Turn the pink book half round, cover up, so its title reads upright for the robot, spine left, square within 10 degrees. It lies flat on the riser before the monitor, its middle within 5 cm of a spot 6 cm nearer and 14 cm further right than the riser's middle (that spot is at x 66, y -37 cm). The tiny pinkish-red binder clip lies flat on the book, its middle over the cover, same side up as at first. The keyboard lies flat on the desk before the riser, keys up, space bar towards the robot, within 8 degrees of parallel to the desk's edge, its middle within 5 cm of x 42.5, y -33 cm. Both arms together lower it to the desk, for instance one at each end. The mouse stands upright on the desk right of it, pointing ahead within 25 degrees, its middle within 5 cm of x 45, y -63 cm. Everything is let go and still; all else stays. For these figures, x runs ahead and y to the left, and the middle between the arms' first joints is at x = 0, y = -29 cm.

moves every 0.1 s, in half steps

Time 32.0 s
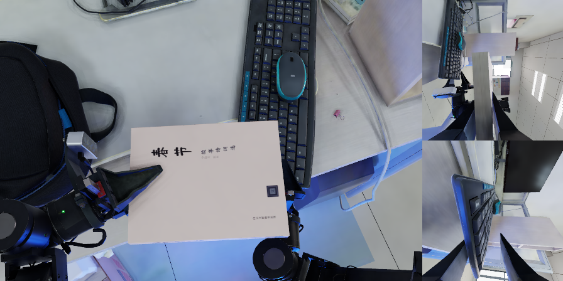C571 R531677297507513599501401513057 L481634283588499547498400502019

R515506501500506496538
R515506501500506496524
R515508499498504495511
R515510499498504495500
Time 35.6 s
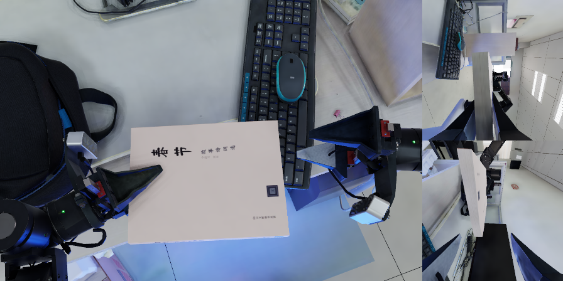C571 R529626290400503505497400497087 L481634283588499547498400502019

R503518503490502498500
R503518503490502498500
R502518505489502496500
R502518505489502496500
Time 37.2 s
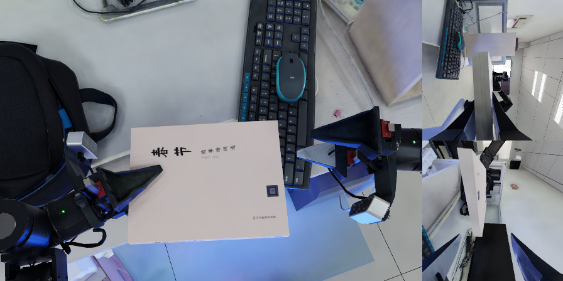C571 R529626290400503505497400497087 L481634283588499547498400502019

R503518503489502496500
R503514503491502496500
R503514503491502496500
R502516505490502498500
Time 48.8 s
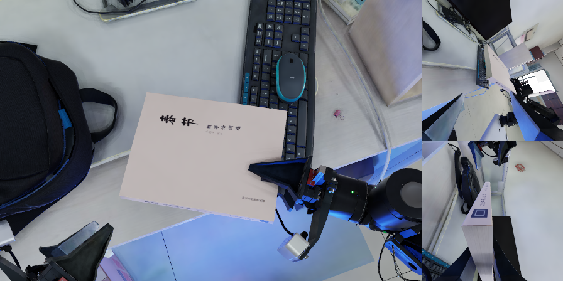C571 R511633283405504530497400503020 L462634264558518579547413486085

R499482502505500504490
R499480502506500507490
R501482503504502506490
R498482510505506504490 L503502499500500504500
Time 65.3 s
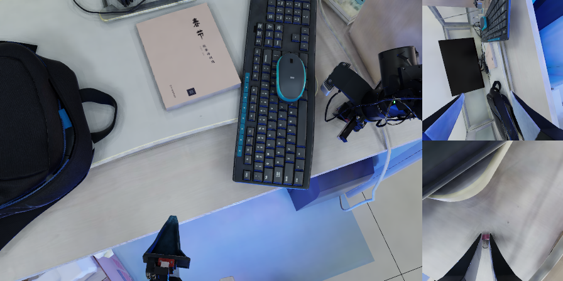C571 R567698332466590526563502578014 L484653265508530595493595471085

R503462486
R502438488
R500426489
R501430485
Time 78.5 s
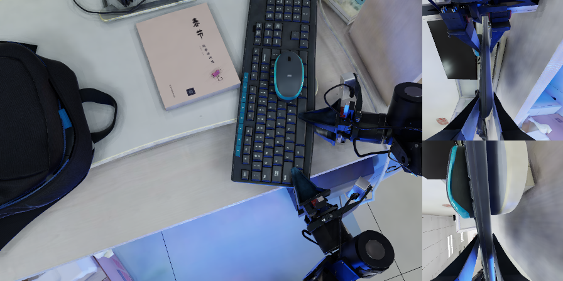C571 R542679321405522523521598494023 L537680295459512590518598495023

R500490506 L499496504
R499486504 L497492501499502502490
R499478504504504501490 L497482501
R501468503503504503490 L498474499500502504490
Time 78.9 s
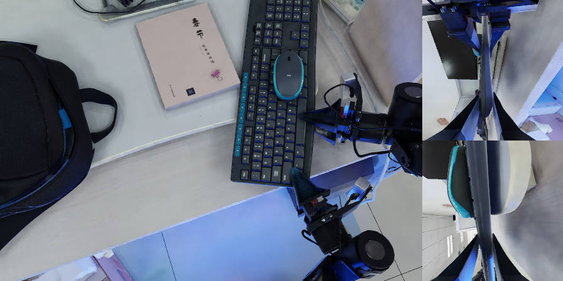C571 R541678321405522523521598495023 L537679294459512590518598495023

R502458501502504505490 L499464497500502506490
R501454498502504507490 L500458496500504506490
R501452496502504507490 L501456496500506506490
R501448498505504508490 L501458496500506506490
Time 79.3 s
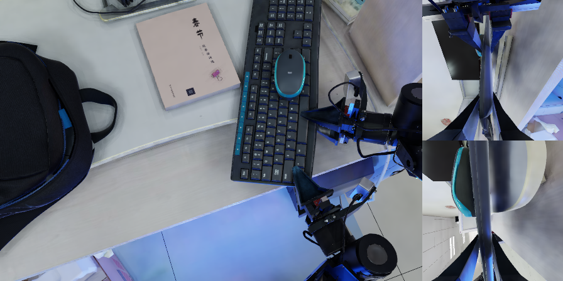C571 R542674320405520526519598492022 L536673294460511591514599495021

R501448498505502508490 L501458498502504505490
R498446499507502509490 L500460496502502505490
R498454499508500507490 L501466496
R497460501507500505490 L501474498
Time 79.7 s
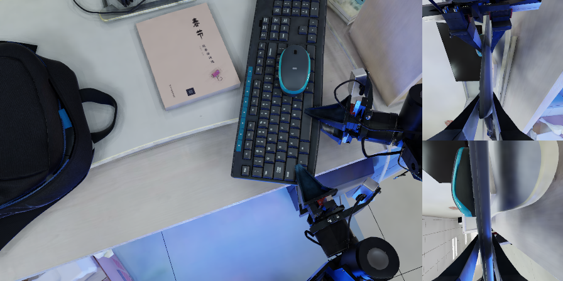C571 R542669319405518527516598492022 L536668293461509592512599495021

R497468501507500505490 L501482498
R497472501507500505490 L501484498
R497474503507500505490 L500488500
R499474504507500503490 L500488500
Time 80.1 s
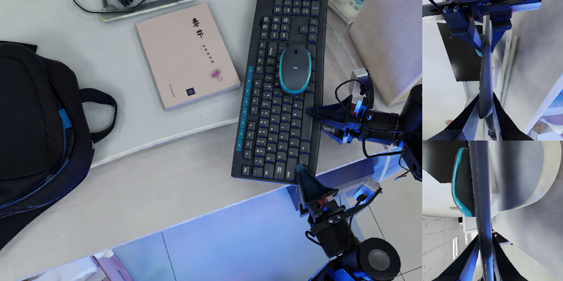C571 R542669319405517528516598492021 L537668293461509592511599495021

R499474504507500503490 L500488500
R499476504507500503490 L500488500
R497476503507500503490 L500488500
R497474503507500503490 L500488500
R499476504507500503490 L500488500
R498476506507500503490 L502490501
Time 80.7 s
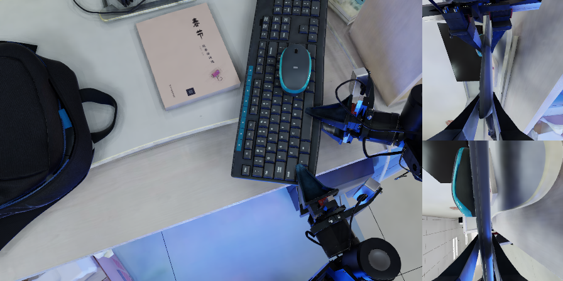C571 R542668319405517528516598492021 L536667293461509592511599495021

R498478506507498503490 L502494501
R499478504507500503490 L502494501
R499478504507500503490 L502494501
R498478506507500503490 L502494501
R498478506507498503490 L502494501
R499478504507500503490 L500494500
R499478504507500503490 L500494500
R499478504507500503490 L502496501
R499478504507500503490 L502496501
R499478504507500503490 L500496500
R499478504507500503490 L500496500
R499478504507500503490 L502496501
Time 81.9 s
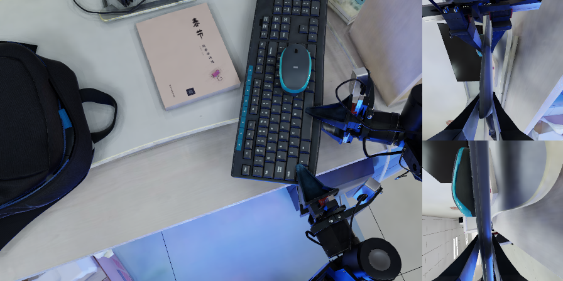C571 R542668319405517527515598492021 L536667293461509592510599495021

R499480504507500503490
R499482504507500503490
R499486504506500502490
R499486504
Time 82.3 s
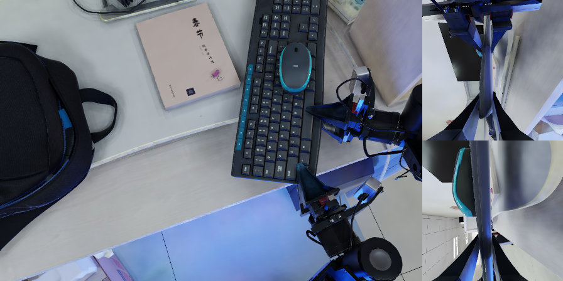C571 R542667319405516528515599493021 L536666293461509592511599495021

R499488504
R499488504
R499488504
R499488504
R499486504
R499488504
R499490504
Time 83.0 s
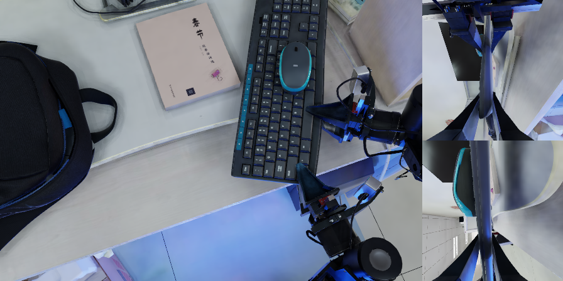C571 R542667319405515528514599494021 L536666293461509592512599496021

R499492504
R499492502
R499492502
R499492502
R499492502
R499492502
R499492502
R493494495502504501490 L490502492499504502490
R488494487502508501490 L482502487499508502490
R478496474503518499490 L461502473499518504490
R471496463503526499490 L445502464499524504490
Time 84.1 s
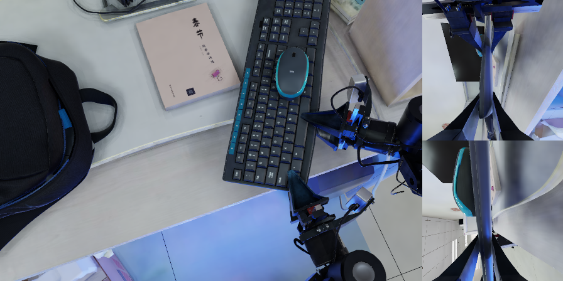C571 R538666315407516533515599493021 L531666289468509594513599495021

R479496477502520501490 L460500476499518504490
R480496480502522501490 L459500478499520504490
R473496469503528499490 L448502474499526504490
R468494465504532500490 L442500467500526504490
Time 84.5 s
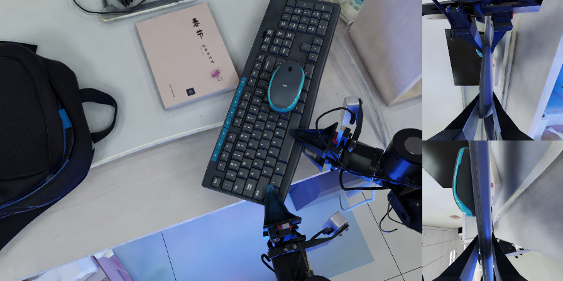C571 R533666307413517545515598490021 L522665283481509598513599493021

R468494466506532500490 L438498470500528504490
R466496466504534500490 L436498472500530506490
R472494472506532500490 L443496476500528504490
R471494476506532500490 L441496480502528505490
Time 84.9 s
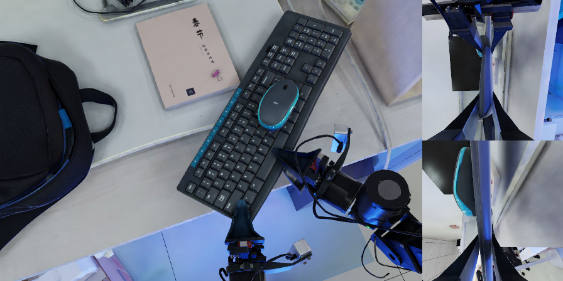C571 R525666299422519560514598487021 L510665277499511599512599489021

R467494475506534500490 L436498482502530505490
R473492481507532498490 L445496486502526505490
R471492485507532498490 L445494488503526503490
R461494483508532496490 L434496488503528503490
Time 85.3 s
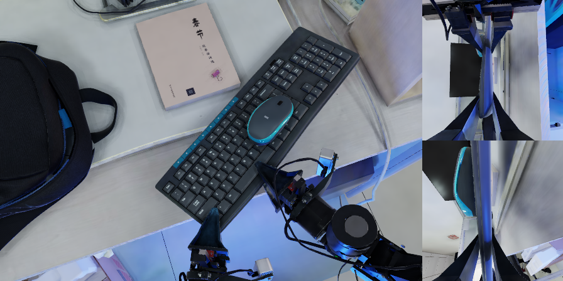C571 R517666293433519572512598485021 L498665273516511598511599487021

R468496488508528496490 L446498490503522503490
R470498489508530496490 L447498493503524503490
R464498487508534496490 L436500493503528503490
R473496492507530494490 L449498494504524501490
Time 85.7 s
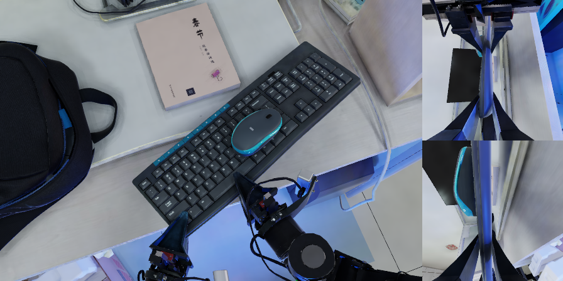C571 R508666288444518581510598485021 L487665272531511595509599486021

R474500490507530494490 L451500494502524501490
R465504485505536493490 L438502494501530503490
R476504489505530493490 L455502494499524502490
R479506488503532493490 L455504494500526500490
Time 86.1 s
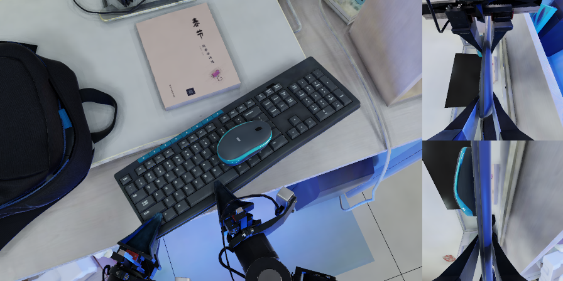C571 R499665285457517589508599485021 L476665272544510589507599485021

R467506485503538493490 L443506498498532499490
R464514482501540492490 L440512495498536499490
R472522483501540492490 L448518495498534499490
R485538488501532492490 L463532497498528499490
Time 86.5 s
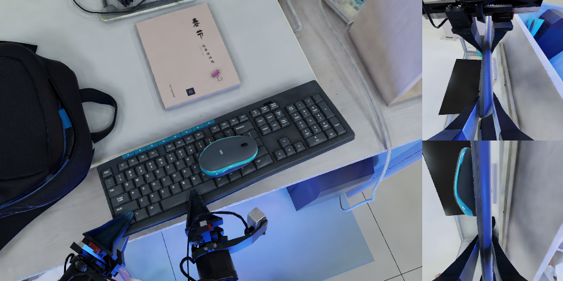C571 R490667281474518595506598483021 L464667272559510580506598483021

R494546493501528492490 L475540497496524499490
R505556498499520491490 L489550496496516499490
R513560500500516489490 L496556494496512499490
R516562502502512490490 L503556493498508499490
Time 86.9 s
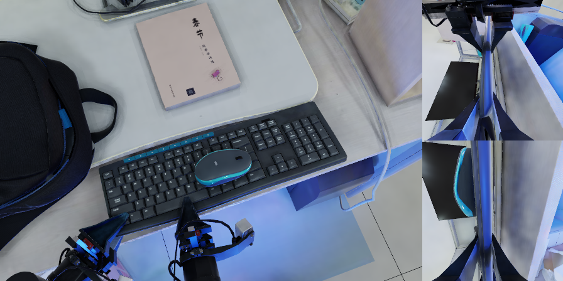C571 R487677280480521596506598479021 L461677273564512576505598479021

R518556504504510491490 L503548493498506499490
R519536507504510491490 L505528493
R518530509504508491490 L503526497
R519532511502508490490 L503528499499504497490
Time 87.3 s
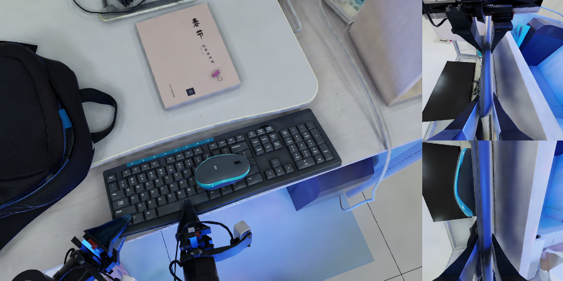C571 R487684280481523595506597478021 L461684273564513575506597478021

R517530511502508490490 L503524497
R516522515504508491490 L502516501
R515518516504508491490 L501512503501504498490
R515518516504506491490 L501512503
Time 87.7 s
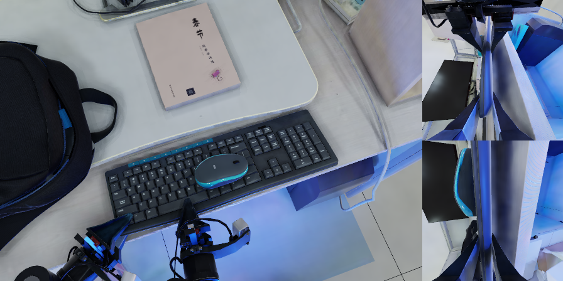C571 R487688282481525595506597476021 L461687275564514575506597477021

R517514513504506491490 L501508498499504497490
R514516514504506491490 L500508500
R511518515502504490490 L499512502496502499490
R512520513502504490490 L499514502
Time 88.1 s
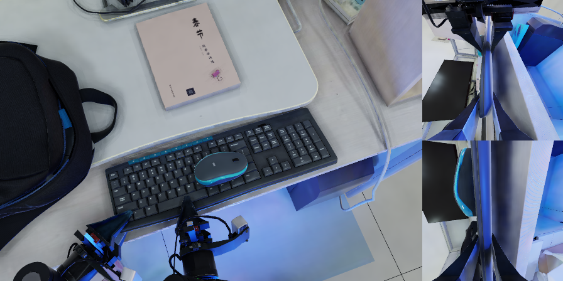C571 R486688283481524595506597477021 L460688276565513575506597477021

R511520511499504491490 L501514498
R511522511499502491490 L501514498
R512522509500502489490 L501514496
R512522507499502491490 L500514494
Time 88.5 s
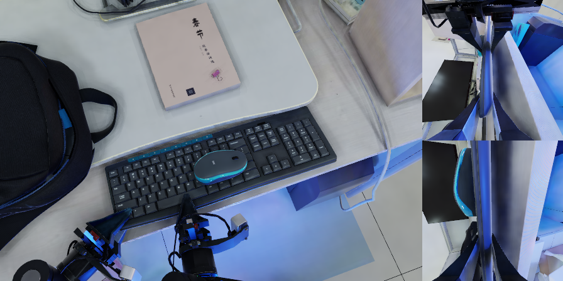C571 R486688284481524595506597477021 L460688277565513575506597478021

R513522505500502489490 L501514492
R513522505500502489490 L501514492
R513522505500502489490 L501514492
R513522505500502489490 L501514492
R513522505500502489490 L501514492
R513520505499502491490 L503514493494500498490
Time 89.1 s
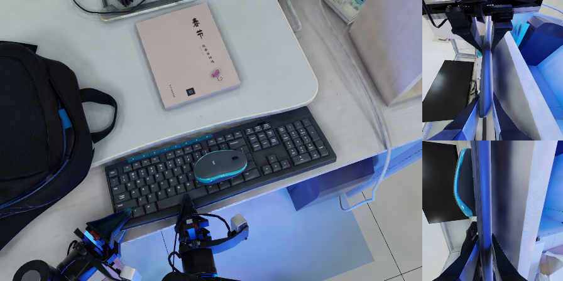C571 R486688284481523595506597477021 L460688277565513575506597478021

R511520504497502490490 L502512494494500498490
R511520504497502490490 L500512494494500498490
R511520504497502490490 L500514494493500497490
R511520504497500490490 L502512494493500497490
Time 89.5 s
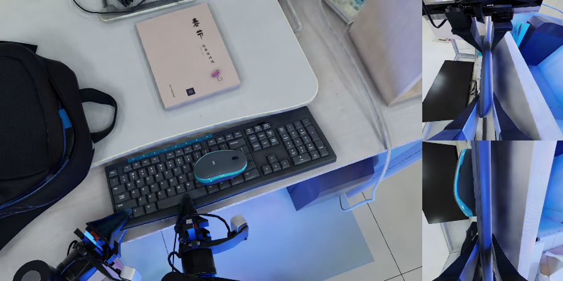C571 R486688284482524595506597477021 L460688277565513575506597478021

R511520504499500491490 L502514494493500497490
R511520504499500491490 L502514494493500497490
R511518504497500490490 L500514494493500497490
R511518504497500490490 L500514494493500497490
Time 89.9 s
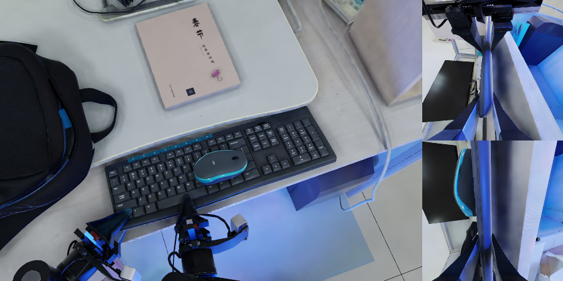C571 R486688284482523596506597477021 L460688277565513575506598479021

R511520504497500490490 L502514494493500497490
R511520504493502489506 L502514494489500496507
R511520504490502488500 L500514494485500494500
R513524505482500485514 L501516492475500493514
R514526503474498484508 L503518493466500489510
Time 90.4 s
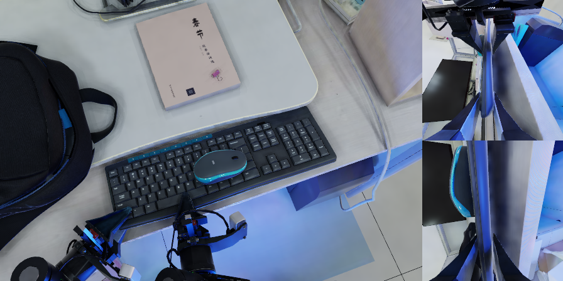C571 R486689285482531594507595470028 L460687277565516574507596473028

R518526498469500480519 L502522488458500486521
R517520494468500477514 L503526486454500485516
R522520482472500479517 L506528472458498486518
R528520476477500481510 L507534458462498488511
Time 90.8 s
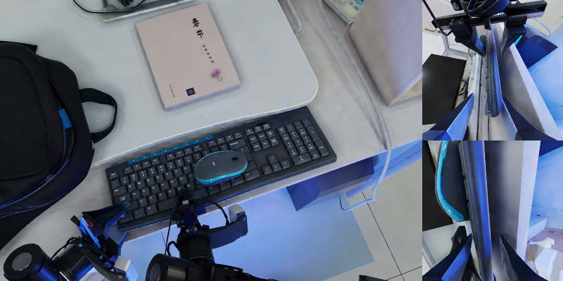C571 R486691284484549586511587452050 L461686277567524571511591459050

R531512463486500482508 L507528443469498491510
R533504453491500484500 L505522431475496493506
R537482448488498487511 L490470436496498500513
R541462449485496488510 L478438440506500502511
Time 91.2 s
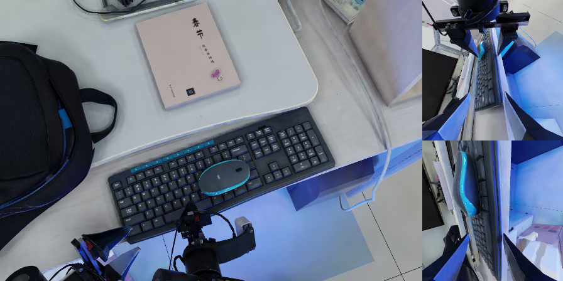C571 R490689276484558580514581444062 L461687263567530568516584448065

R542456469483496489515 L475438446502500501517
R546472479478494485511 L472442455499500502512
R549480484477492483506 L472440462499500502507
R540490490485494484500 L482460474
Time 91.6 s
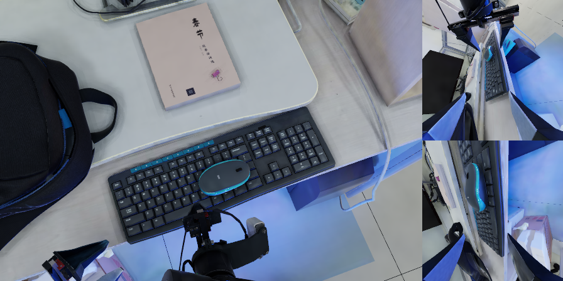C571 R493681272481568571515573433075 L456675256567529568516584448079

R542494497483494483505 L481458478498502499506
R549494501477490481505 L472446479500500500506
R548490503477490483500 L470440478
R553488507470488482505 L480456480
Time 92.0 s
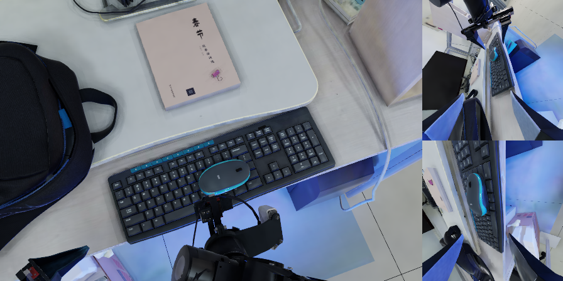C571 R498677274480579559519562424080 L451666252567529569516584448085

R558488505464486482505 L485466484
R557486507461484483506 L491478490
R558490511460484483500 L496488494
R551500517458484482500 L499494497
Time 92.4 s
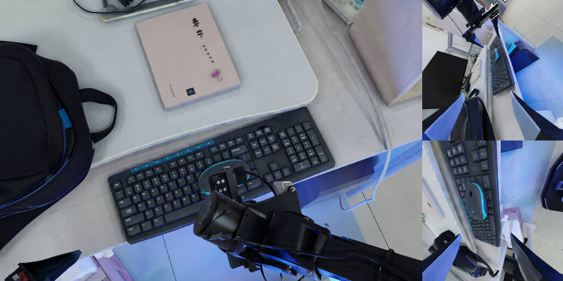C571 R505672277478591536525541412086 L450663251567530568516584448085

R544506521457484484500 L498494499
R536516522460482483500 L497494501
R533522515464484482500 L497494501
R529520509470486484500 L498492499
